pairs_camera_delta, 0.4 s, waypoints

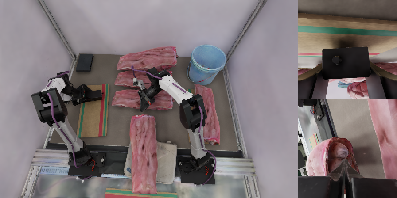R -41 57 918, -71 61 36, 31 -19 93, 0. L -381 -19 1065, 39 31 87, -26 -86 43, 59. Camera 968, 0 -47 -88

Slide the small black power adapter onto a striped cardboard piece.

L: position x=+3 y=+3 z=-3 rotation rx=+0.3 ry=+1.0 rz=+0.6 grip=+31
